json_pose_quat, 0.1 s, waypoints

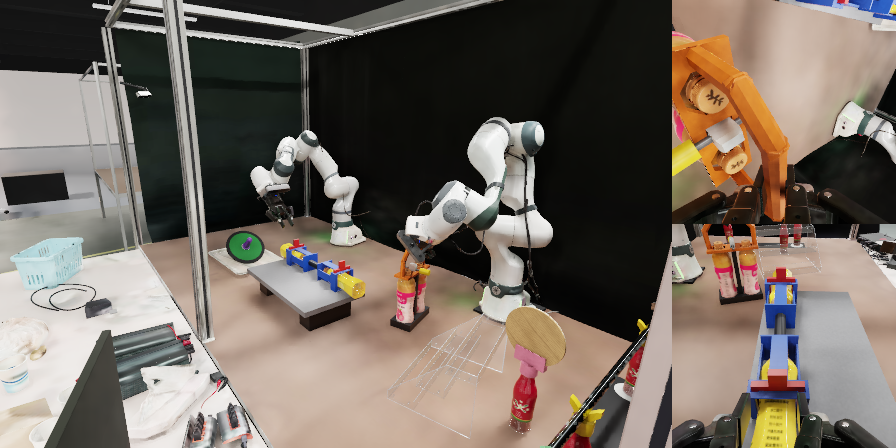R 508 -257 271, -4 79 -61, 100 5 0, 41. L 307 335 285, -35 -72 -60, 21 -68 70, 17. Camera 1284 1222 755, -56 -78 -28, -82 58 0
{"right": {"position": [0.508, -0.257, 0.271], "rotation": [0.320, -0.617, -0.650, -0.306], "gripper": 0.041}, "left": {"position": [0.307, 0.335, 0.285], "rotation": [0.396, 0.894, 0.027, -0.208], "gripper": 0.017}}

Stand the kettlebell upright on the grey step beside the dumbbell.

{"right": {"position": [0.508, -0.258, 0.270], "rotation": [0.320, -0.618, -0.650, -0.304]}, "left": {"position": [0.308, 0.335, 0.323], "rotation": [0.404, 0.889, 0.030, -0.216], "gripper": 0.000}}
